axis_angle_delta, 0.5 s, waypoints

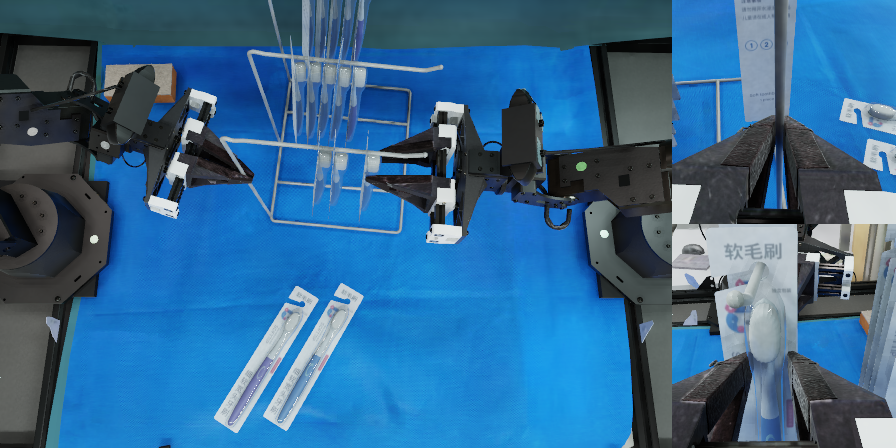R 29 -24 241, 8 100 -3, 100 -8 -1, 19. L 44 135 179, -26 -93 -26, -97 26 2, 2. Camera -162 28 768, 24 -1 -97, 0 -100 1

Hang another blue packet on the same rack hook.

right position: 0.4 3.3 -0.1; rotation: 0.38 0.62 -0.69 0.4; gripper: 0.5
left position: 0.0 0.0 0.0; rotation: 0.13 0.70 0.70 0.1; gripper: 0.0
